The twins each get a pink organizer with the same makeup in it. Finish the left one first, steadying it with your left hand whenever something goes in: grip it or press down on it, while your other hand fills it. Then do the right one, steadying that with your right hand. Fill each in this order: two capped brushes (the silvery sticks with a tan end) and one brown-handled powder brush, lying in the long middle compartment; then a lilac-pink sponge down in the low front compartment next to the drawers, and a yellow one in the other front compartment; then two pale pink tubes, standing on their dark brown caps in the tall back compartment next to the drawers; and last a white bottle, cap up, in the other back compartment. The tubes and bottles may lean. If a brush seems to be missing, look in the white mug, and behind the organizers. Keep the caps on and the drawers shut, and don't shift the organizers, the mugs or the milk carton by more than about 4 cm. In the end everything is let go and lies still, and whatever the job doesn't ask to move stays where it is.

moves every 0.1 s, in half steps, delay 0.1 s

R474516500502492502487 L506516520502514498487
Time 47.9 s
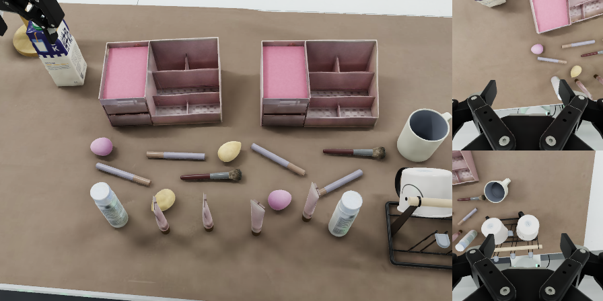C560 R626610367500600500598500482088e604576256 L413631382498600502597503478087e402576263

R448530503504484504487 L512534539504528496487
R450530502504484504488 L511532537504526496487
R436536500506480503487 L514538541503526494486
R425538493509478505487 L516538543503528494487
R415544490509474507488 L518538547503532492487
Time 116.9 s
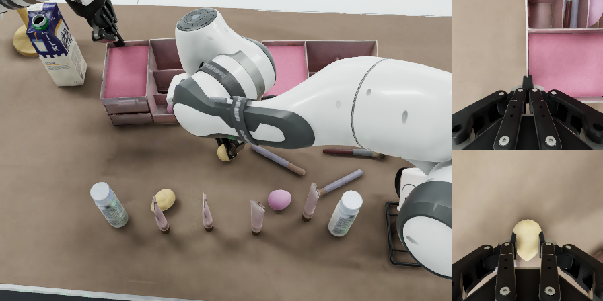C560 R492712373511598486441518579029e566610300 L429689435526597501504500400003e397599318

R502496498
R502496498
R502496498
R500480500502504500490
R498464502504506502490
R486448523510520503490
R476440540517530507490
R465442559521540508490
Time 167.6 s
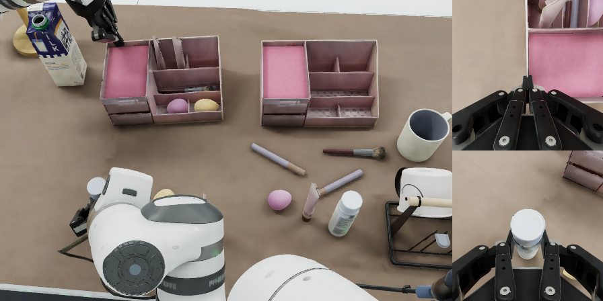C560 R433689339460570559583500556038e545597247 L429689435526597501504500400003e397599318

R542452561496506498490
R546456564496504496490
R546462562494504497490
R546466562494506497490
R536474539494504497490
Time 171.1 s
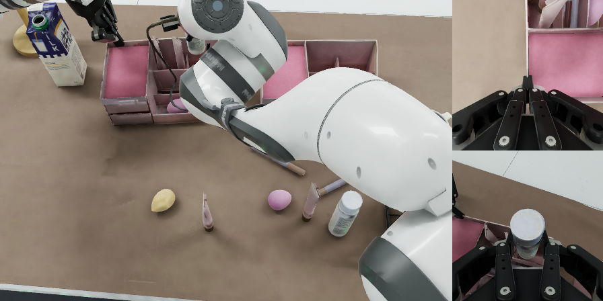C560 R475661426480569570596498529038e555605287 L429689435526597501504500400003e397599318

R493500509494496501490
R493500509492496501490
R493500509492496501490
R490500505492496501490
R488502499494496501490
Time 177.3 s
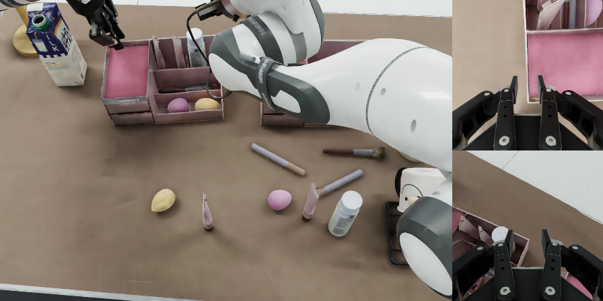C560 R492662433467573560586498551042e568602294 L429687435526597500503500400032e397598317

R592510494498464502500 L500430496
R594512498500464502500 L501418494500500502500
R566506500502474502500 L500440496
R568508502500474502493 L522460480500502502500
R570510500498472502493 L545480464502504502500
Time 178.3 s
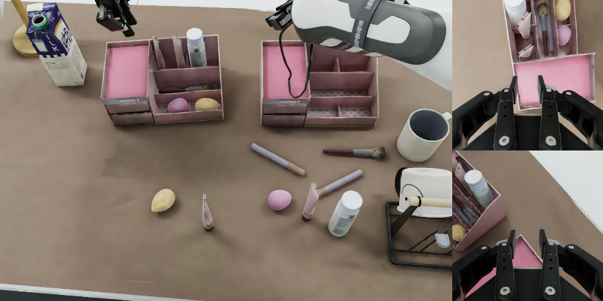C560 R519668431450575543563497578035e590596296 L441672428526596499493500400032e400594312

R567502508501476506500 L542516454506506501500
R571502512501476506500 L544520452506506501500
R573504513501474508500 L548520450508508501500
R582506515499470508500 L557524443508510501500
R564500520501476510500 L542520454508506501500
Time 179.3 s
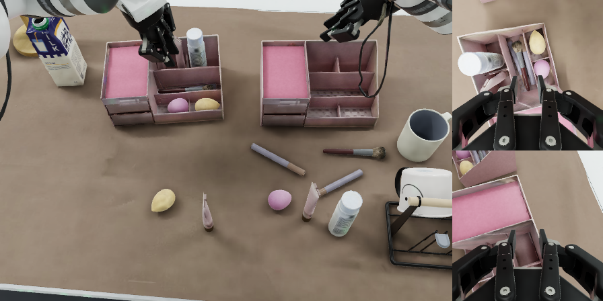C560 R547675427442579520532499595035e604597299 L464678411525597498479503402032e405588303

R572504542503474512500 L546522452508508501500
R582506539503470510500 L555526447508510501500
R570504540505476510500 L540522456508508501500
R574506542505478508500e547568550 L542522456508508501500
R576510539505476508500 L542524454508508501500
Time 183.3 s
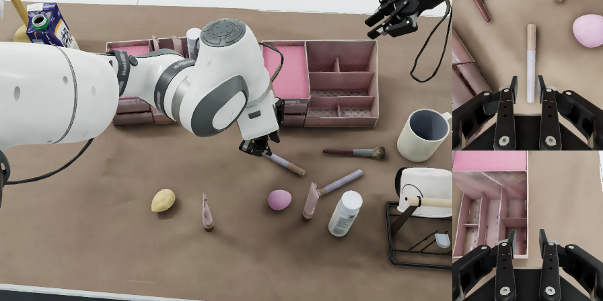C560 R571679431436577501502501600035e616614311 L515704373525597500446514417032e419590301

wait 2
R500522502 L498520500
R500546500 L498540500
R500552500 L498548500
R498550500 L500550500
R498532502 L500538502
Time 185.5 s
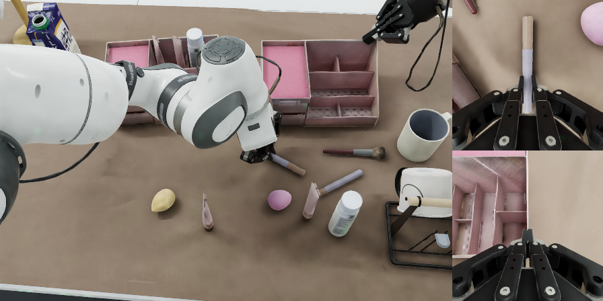C560 R571688432436577502503500600003e617615312 L515713372525597500447514417012e421593305

L502500500498500500488
hold
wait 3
L502482500
L504464500500498500490
L526444500502494502490
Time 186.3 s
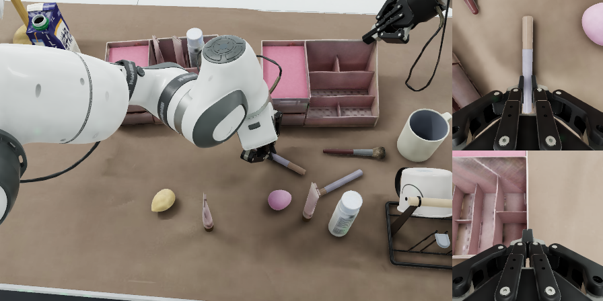C560 R571688432436577502503500600003e617615312 L515713373525597500447514417012e421593305

L546430496504488502490
L543434492504490502490
L550432494506488503490
L550434500509488505490
L553434505509486505490
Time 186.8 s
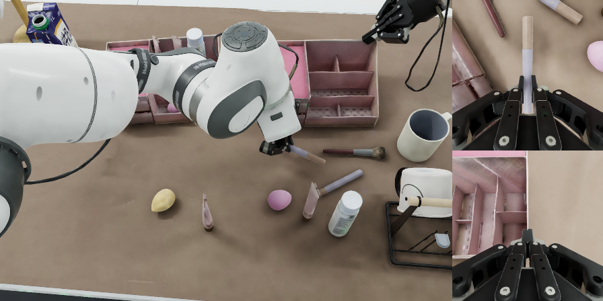C560 R571688432436577502503500600003e617615312 L525704373525597503452515413012e424593303

L559432511509486505490
L562432517509486505490
L564436520508486503490
L565440530508486503490
L564442538508484503490
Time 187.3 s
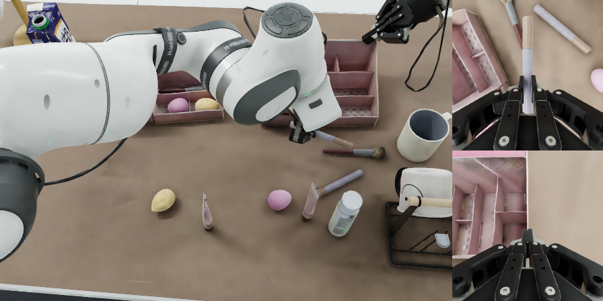C560 R571688432436576502503500600003e617615312 L537691374522597511461519410012e429594302

L562444543506486501490
L557444555506486501490
L552444566506486501490
L546444570506484501490
L539452581506484501490
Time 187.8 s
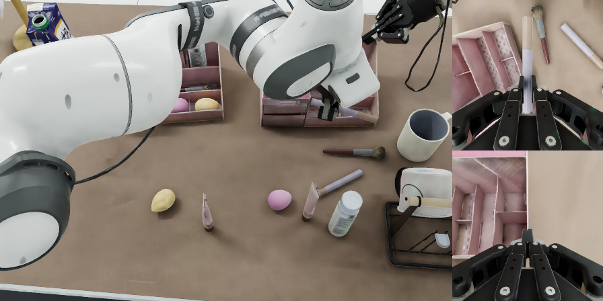C560 R571688431436576502502500600003e617615312 L546680382520597517469523408012e435599304

L532460589508484501490
L528468592508486501490
L523492594508486501490
L519514595508484501490
L516526589506486501490
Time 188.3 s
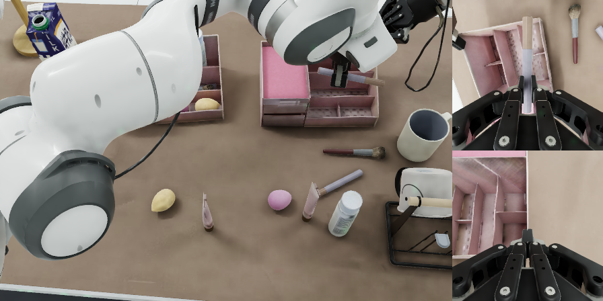C560 R571688431436576502502500600003e617615312 L550675398516596523479527406012e443610310

L513548575506486501490
L511558559508486499490
L510560545508486499490
L509544531508490499490
L510530523508492497490
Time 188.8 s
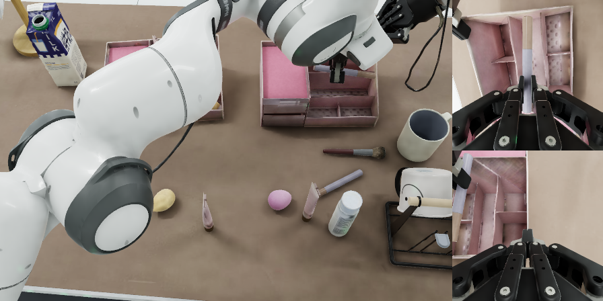C560 R571688431436576502502500600003e617615312 L550687409511596527487529405012e450624315

L510522517508494497490
L507516515508494497490
L505514512506496497490
L503512512506496497490
L503512510506498497490
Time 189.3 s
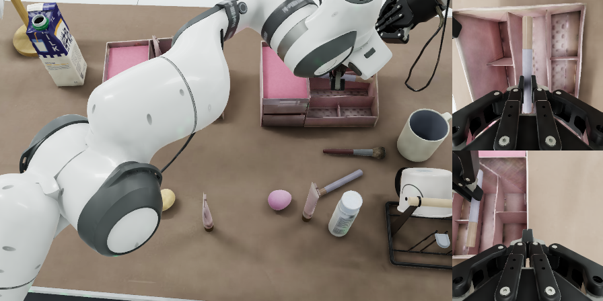C560 R571688431436576502502500600003e617615312 L551693411510595530491530405012e451627315

L503512510506498499490
L503512508506498499490
L503512506506498499490
L503504506
L501500506
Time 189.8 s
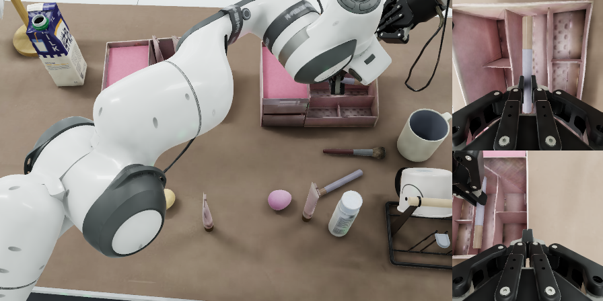C560 R571688431436576502502500600003e617615312 L551697411509595531493532405012e452629315

L501494506
L499492506
L501492506
L501492506
L498494504
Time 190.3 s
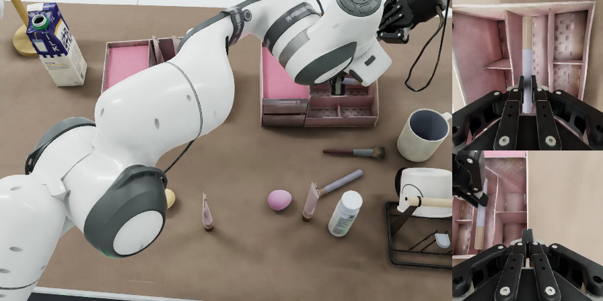C560 R571688431436576502502500600003e617615312 L552697412509594532493533406012e452629315

L496496500
L496498498
L496496496
L494496497
L494494499
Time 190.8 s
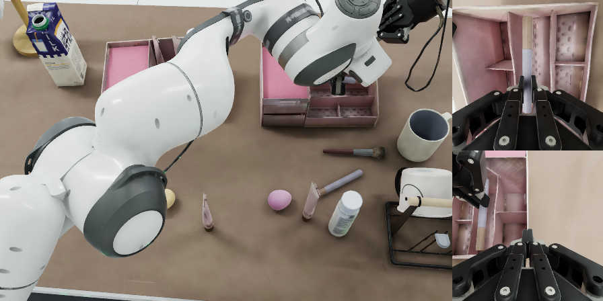C560 R571688431436576502502500600003e617615312 L552697412510594533493534406012e452629315

L496496498
hold
hold
hold
hold
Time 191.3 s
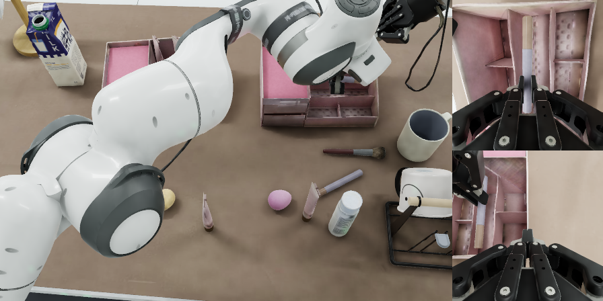C560 R571688431436576502503500600003e617615312 L551696412509594533493534406012e452628315

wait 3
L504522502
L504544504500498498490
L504550504
L502550504
L503534506500500498514
L503518506500500500509
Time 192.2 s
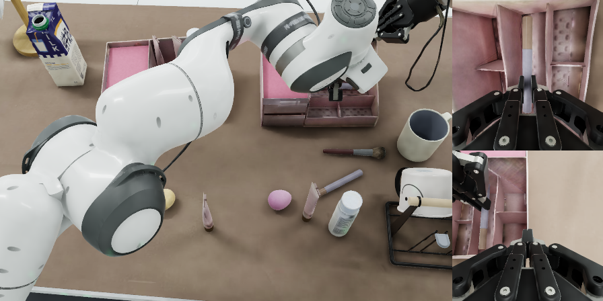C560 R571687431436576502503500600003e617615312 L551702412510594532494533406012e452628316

L503508506500500500509
L505504506
L505504506
L505504506
L505504506
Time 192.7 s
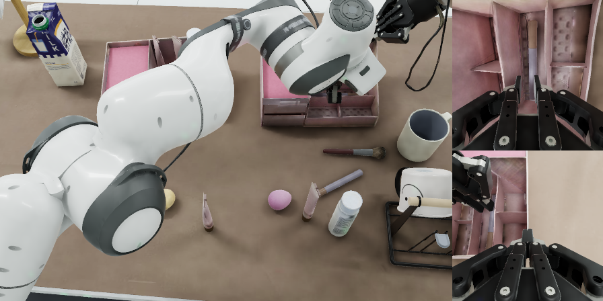C560 R571687431436576502503500600003e617615312 L551704412510594532494533406021e452629316

L505502506
L505502506
L502502504
hold
L501482492
L499460486
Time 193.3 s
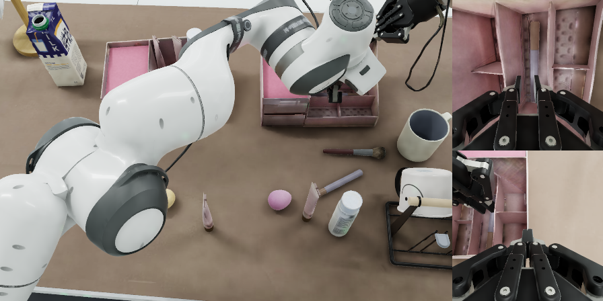C560 R571687432436576502503500600003e617615312 L552704413510594533495533406021e452630316

L498426478498498500500
L497398470494494499500
L497416440486486495500
L500448412479480492500
L504482391473476488500
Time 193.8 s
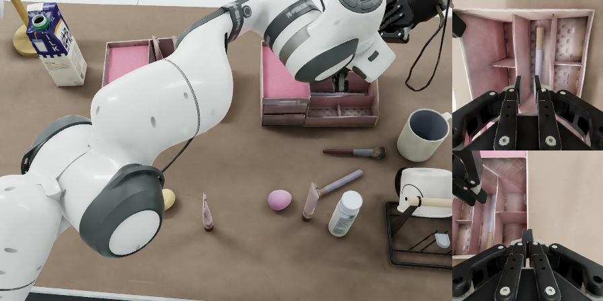C560 R571687432436576502503500600003e617615312 L553692411510594533499533406021e452627314

L501514379469474489505
L497528374467472489505
L492526386471474489505
L492524386471476489505
L492522386473474486505
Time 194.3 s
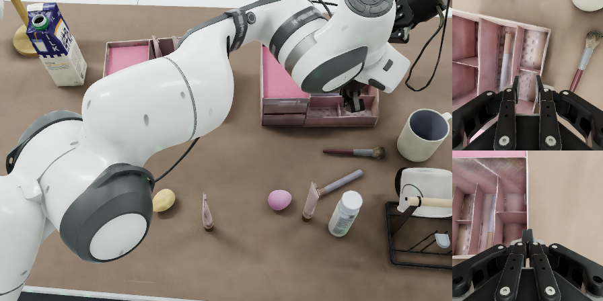C560 R571687432436576502503500600003e617615312 L556695394512597521516519403026e450620311

L489522382473474486505
L489522380473474486505
L485522381473474486505
L484520389473474486505
L480514407477480490500
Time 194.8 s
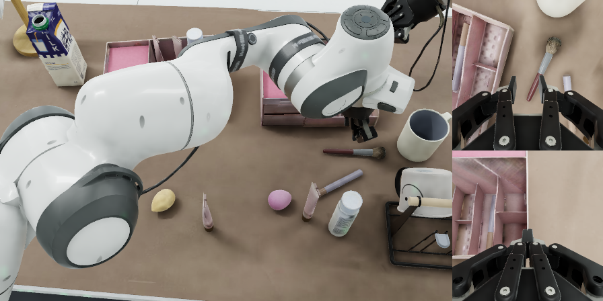C560 R571687432436576502503500600003e617615312 L559701376518598508533502405036e448613308

L477510420481482490500
L480506430483484491500
L480504436485486491500
L481502441485486493500
L481500447487488493500
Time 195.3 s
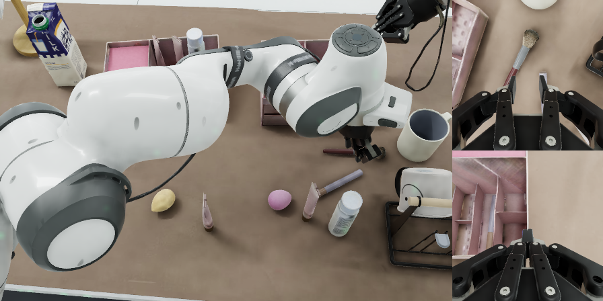C560 R571687432436576502503500600003e617615312 L559704367521598503539494408036e446609307

L480498452487490493500
L480498454490490495500
L480498456490490495500
L482496455490490495500
L482496459491492495500
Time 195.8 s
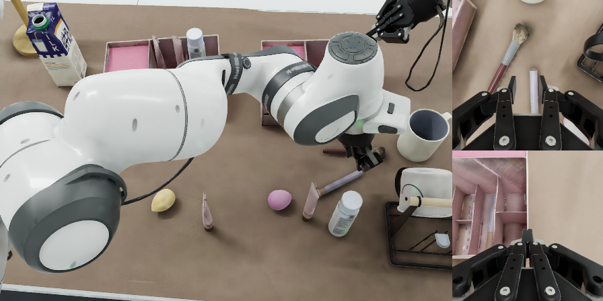C560 R571687432436576502503500600003e617615312 L559705363522597500543490410036e445608306

L481494466491494495500
L479492470494494497500
L480492474494494497500
L480490476494494497500
L480492476494496497500
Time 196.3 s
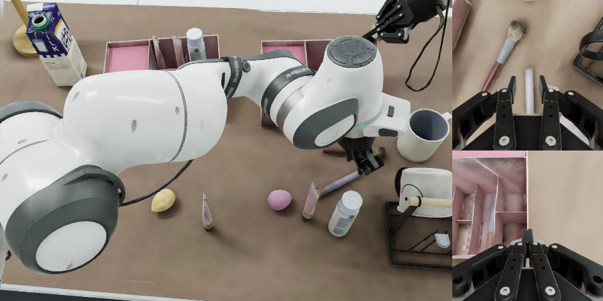C560 R571687431436576502503500600003e617615312 L560705361523597499544489411036e444607305

L478496476494498499500
L478506476
L482516480
L489520485
L497518492
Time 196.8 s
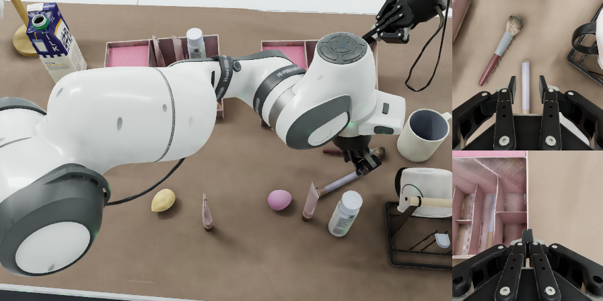C560 R571687431436576502503500600003e617615312 L557703359525597498546486412036e442604304

L502510500
L504502504
L507500505
L507500505
L507500505
L507500505
L506500503
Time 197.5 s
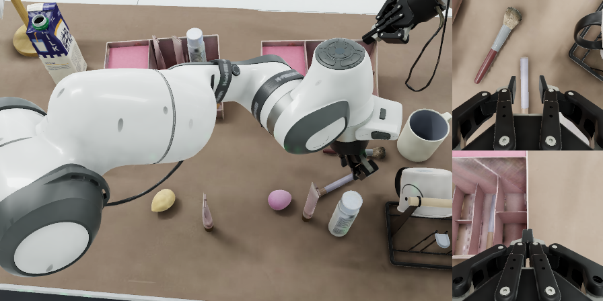C560 R571688431436577502503500600003e617615312 L556704358524597497546486412036e442604304

L506500503
L506502503
L504502502
L504504500
hold
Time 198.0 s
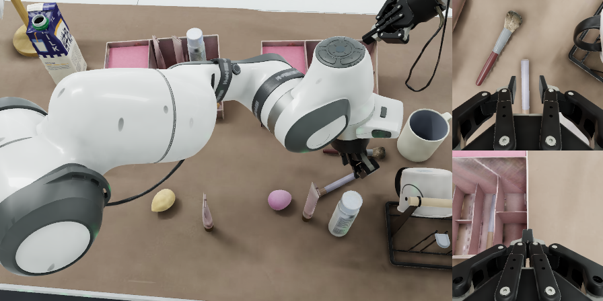C560 R571688431436577502503500600003e617615312 L557704358525597497545486412036e442604304

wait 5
L496498498
L496498498
L496520498
L496540498
L496548498
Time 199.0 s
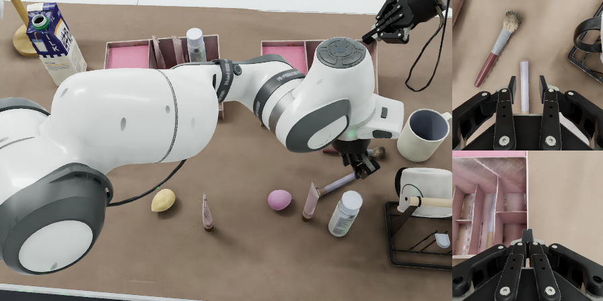C560 R571688431436577502503500600003e617615312 L557705358525597496545485412036e442605305

L498550500
L500540504
L501528506
L499518506506498497500
L499514506506498499500
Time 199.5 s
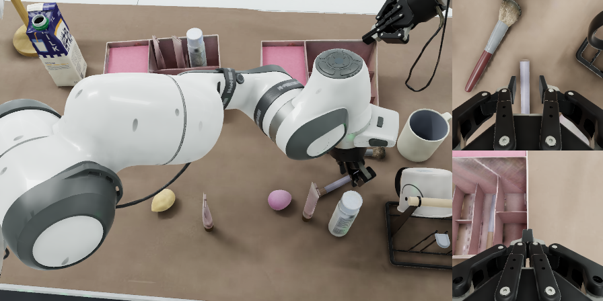C560 R571688431436577502503500600003e617615312 L557712357524597494545484412036e444607306

L499510506506498499500
L497510506506498499500
L497508506506498499500
L497508508506498499500
L497508508506498499500
L497508508506498499500
L497508506506500499464
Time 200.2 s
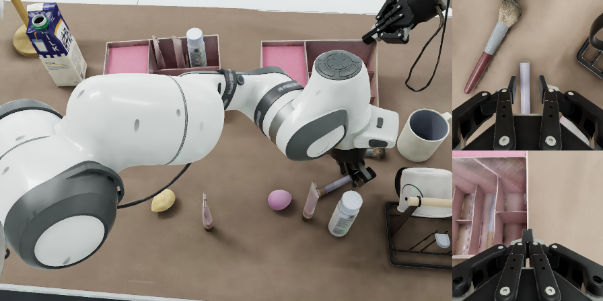C560 R571688431436577502503500600003e617615312 L557713358524597495545484412036e444608307

L496506502506500499464
L496502502504500502465
L494500503504500502481
L494498503502500502488
L494498503502500502488
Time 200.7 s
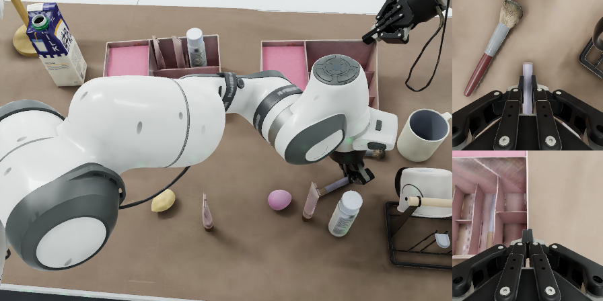C560 R571688431436577502503500600003e617615312 L558714358525597496545485412012e444608306

L494498501502500502488
L494498501
L494498501
L494498499
L496498498
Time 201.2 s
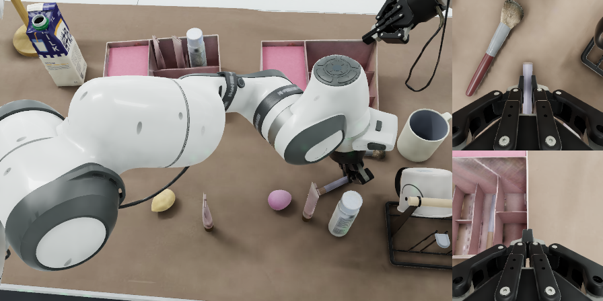C560 R571688431436577502503500600003e617615312 L557714358525597497545486412012e444608306

L498478500
L500460504502502500490
L503432528510508497490
L505410552518514496490
L509394578524520496490
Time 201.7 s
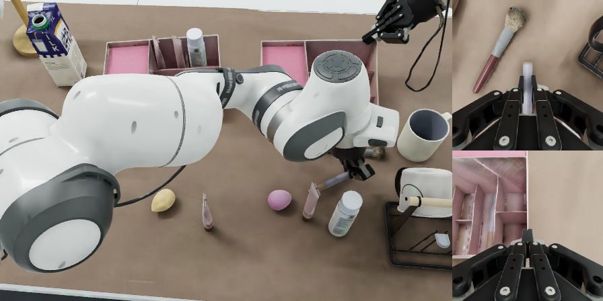C560 R571688431436577502503500600003e617615312 L557709360526597501544489411012e443606305

L513388597526526496490
L516390611526530496490
L519396617526530496490
L521402621526530494490
L525406622526532494490
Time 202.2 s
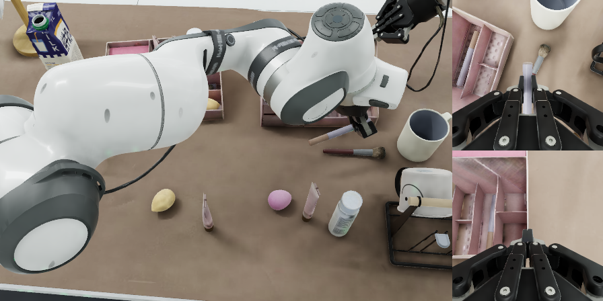C560 R571688431436577502503500600003e617615312 L558688378530594515532505405012e440603305

L529416626526532494490
L534424631526532494490
L536454627524528494490
L535480623522526494490
L532502612518524494490
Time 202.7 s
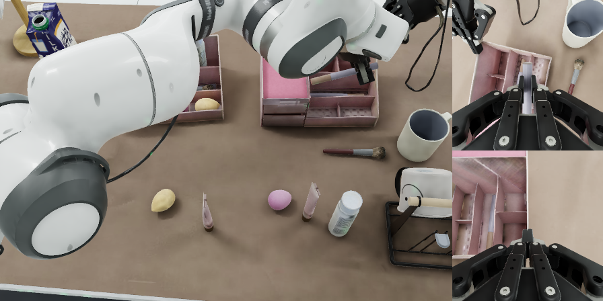C560 R571688431436577502503500600003e617615312 L561671399537589528517523404012e441608309

L527540582514520495490
L523566558510516495490
L519578536508512495490
L516566525506510495490
L512556519504508496490
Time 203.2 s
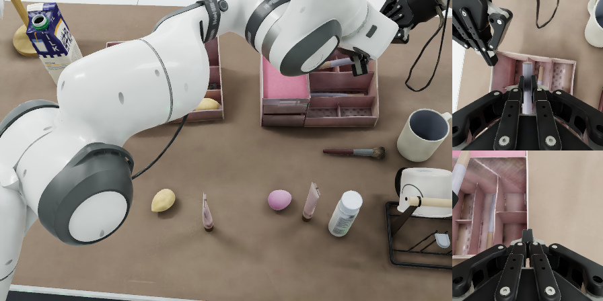C560 R571688431436577502503500600003e617615312 L563679410541586532509531405012e444617315

L505546514504508498490
L501540512502506498490
L499534512
L497530514
L497526514
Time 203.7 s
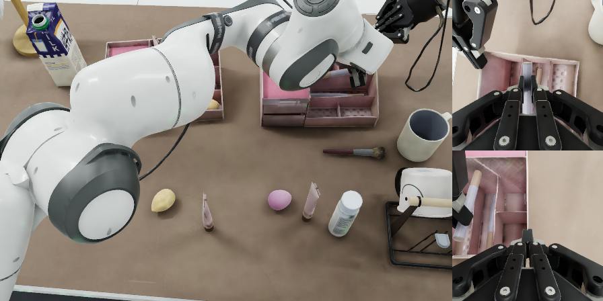C560 R571688431436577502503500600003e617615312 L565687410542585532508531405012e445620316

L499526514
L499526514
L499526514
L499522514
L499516514
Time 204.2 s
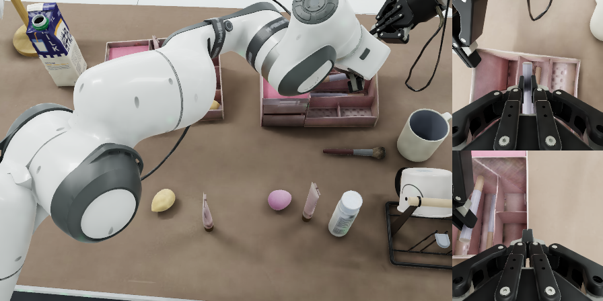C560 R571688431436577502503500600003e617615312 L564691410542585532508531405012e445621317

L499510514
L499508514
L499506514
L501506514
L503504510
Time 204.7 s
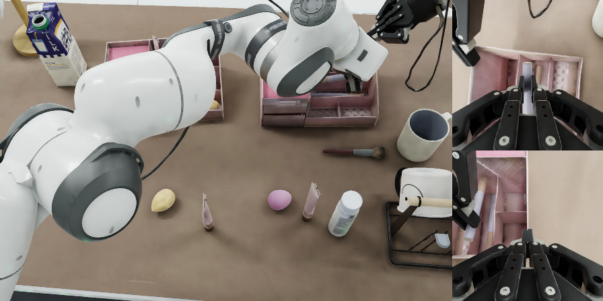C560 R571688431436577502503500600003e617615312 L564692411542585532507532406012e445622317

L507502505
L510498501
L510496499
L508496499
hold
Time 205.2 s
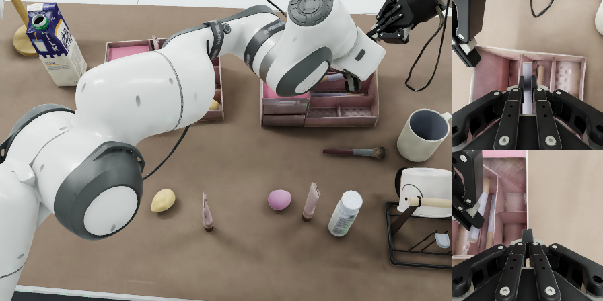C560 R571688431436577502503500600003e617615312 L564693412543585532506532406012e445623318

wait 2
L496502496
L496502496
L498502496
L498500496
L498500496
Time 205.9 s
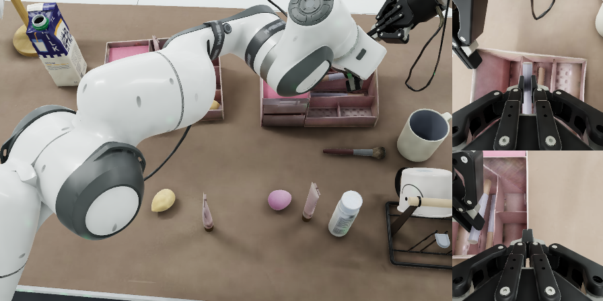C560 R571688431436577502503500600003e617615312 L565693413543584532506532406012e446624318

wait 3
L498518498
L498536498
L498550500
L498558500
L500550502
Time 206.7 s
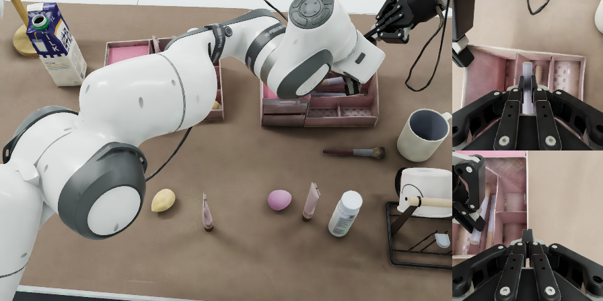C560 R571688431436577502503500600003e617615312 L564697412542585530506531405012e446625319

L500538504
L500522504506500497514
L499510506506500499509
L499502506506500499509
L499500506
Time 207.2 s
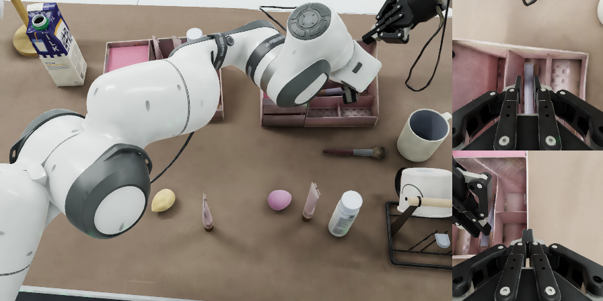C560 R571688431436577502503500600003e617615312 L565702411543586529506530405021e446627320

L499500506
L499500506
L496502504
L496504502
L498504498
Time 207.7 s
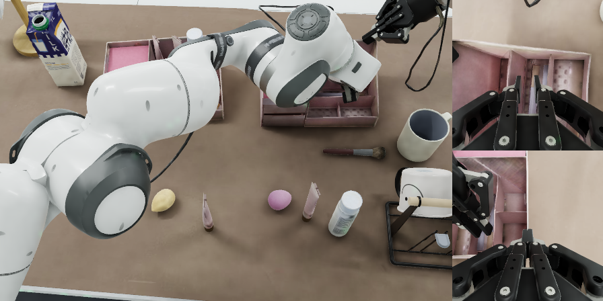C560 R571688431436577502503500600003e617615312 L565702412543585531506531405021e446628320

hold
hold
L497480492
L497464486
L494432482496498502500
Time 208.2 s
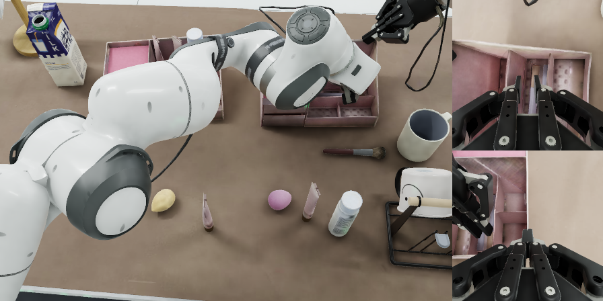C560 R571688431436577502503500600003e617615312 L565702412543584532505533406021e446627319

L492408481492498505500
L484430451485500509500
L477460424477504510500
L478490408473504510500
L473522398469506511506
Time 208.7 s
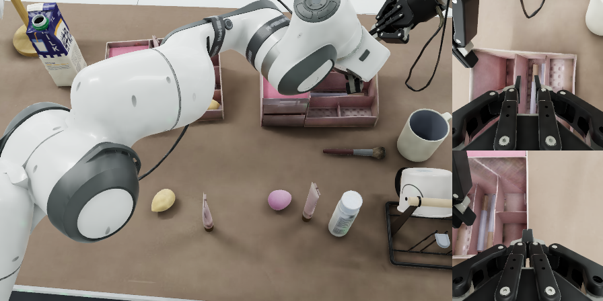C560 R571688431436577502503500600003e617615312 L563690408540587530502531405021e445620316

L469538398467506511506
L472538410469506509506
L474536408471508509506
L476532408471508509506
L478528408473508508506
